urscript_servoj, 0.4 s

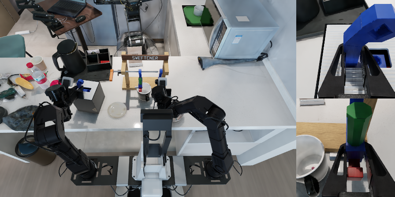R joints 47 120 -61 -33 -45 18, 414 -52 145, 94 0 -34, 1 -100 1, 21. L joints 20 93 -31 -41 -28 12, 382 389 177, 92 -14 -37, -16 -99 -2, 18. Camera -172 32 904, 55 -2 -84, -1 -100 1
servoj([0.8173, 2.0966, -1.0618, -0.5842, -0.7847, 0.3081]) # right
rq_move(203) # right
servoj([0.3425, 1.6248, -0.5348, -0.7095, -0.4804, 0.2129]) # left
rq_move(210) # left

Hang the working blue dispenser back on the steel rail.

rq_move(255) # right
servoj([0.3390, 1.6245, -0.5347, -0.7109, -0.4795, 0.2123]) # left
rq_move(159) # left
